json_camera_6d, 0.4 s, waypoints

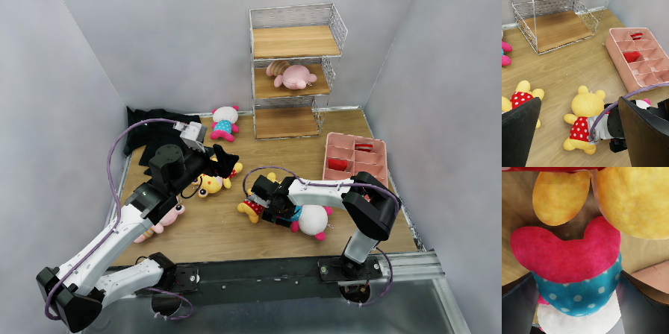R 142 166 967, 8 29 95, 32 -91 25, 75. L -79 -40 757, 57 -60 56, 80 27 -53, 82. Camera 935, -3 -56 -83
{"right": {"position": [0.142, 0.166, 0.967], "rotation": [-0.944, -0.289, 0.161, 0.323, -0.913, 0.249], "gripper": 0.075}, "left": {"position": [-0.079, -0.040, 0.757], "rotation": [-0.170, -0.756, -0.632, 0.802, 0.267, -0.535], "gripper": 0.082}}

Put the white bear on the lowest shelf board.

{"right": {"position": [0.182, 0.133, 0.899], "rotation": [-0.959, -0.231, 0.161, 0.255, -0.955, 0.150], "gripper": 0.035}, "left": {"position": [-0.079, -0.040, 0.757], "rotation": [-0.170, -0.756, -0.632, 0.801, 0.268, -0.535], "gripper": 0.082}}
